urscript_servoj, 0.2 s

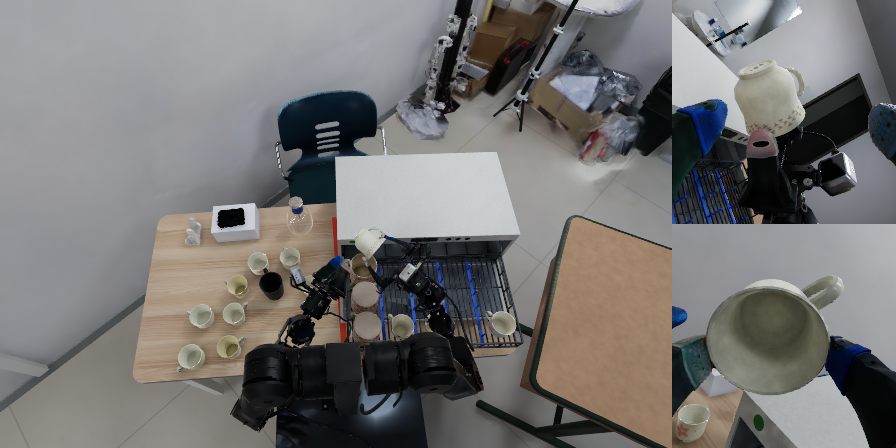R joints -4 31 -4 97 5 31 38, 315 -94 349, 59 71 37, 63 -70 34, 68. L joints 10 -19 29 124 -74 -5 1, 273 -11 376, 74 -60 30, -50 -20 84, 91. Camera -129 16 1263, 50 -2 -87, -7 -100 -2
servoj([-0.0731, 0.5426, -0.0691, 1.6910, 0.0893, 0.5442, 0.6690]) # right
rq_move(64) # right
servoj([0.1737, -0.3371, 0.5124, 2.1668, -1.2908, -0.0914, 0.0114]) # left
rq_move(0) # left

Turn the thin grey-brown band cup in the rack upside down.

servoj([0.1528, 0.5047, -0.2518, 1.5287, -0.0092, 0.5017, 0.9086]) # right
rq_move(179) # right
servoj([0.1675, -0.3328, 0.5149, 2.1637, -1.2958, -0.0821, 0.0179]) # left
